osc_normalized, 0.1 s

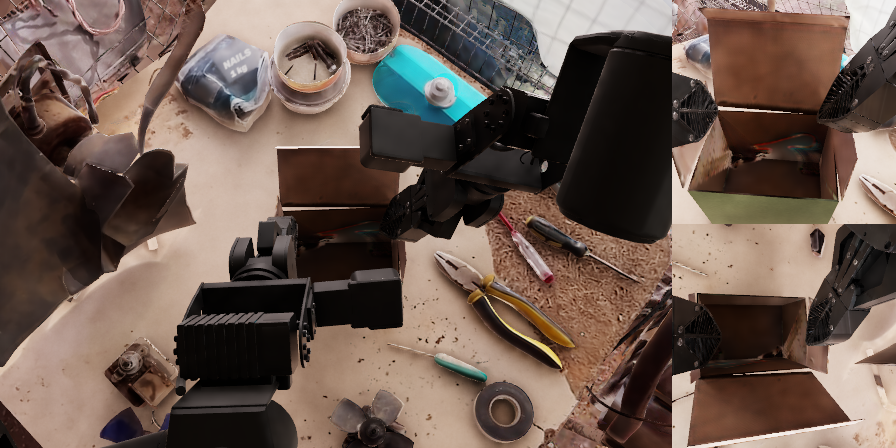R 421 -52 151, 7 40 -91, 99 -16 0, 0. L 433 67 142, 64 -17 -75, -75 5 -66, 0. Camera 168 54 831, 36 -6 -93, -16 -99 0

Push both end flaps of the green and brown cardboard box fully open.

[-0.001, -0.005, -0.001, 0.000, 0.000, 0.000, 1.00, -0.001, 0.005, 0.004, 0.000, 0.000, 0.000, 1.00]
